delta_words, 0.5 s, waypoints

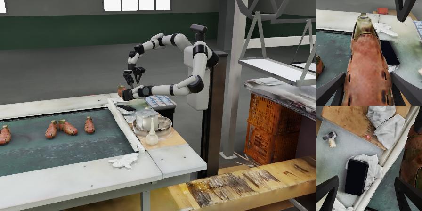R -171 565 2001, 6 99 -15, -69 -7 -72, 75. L -202 612 1875, -45 34 83, 88 -1 48, 60. Camera 804, 0 34 94, 100 0 0

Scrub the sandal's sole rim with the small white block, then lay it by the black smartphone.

R right 82 down 112 away 44 tipaway 6 ccw 19 tipleft 4 open 2 L right 10 up 10 away 4 tipaway 12 ccw 6 tipright 7 close 41
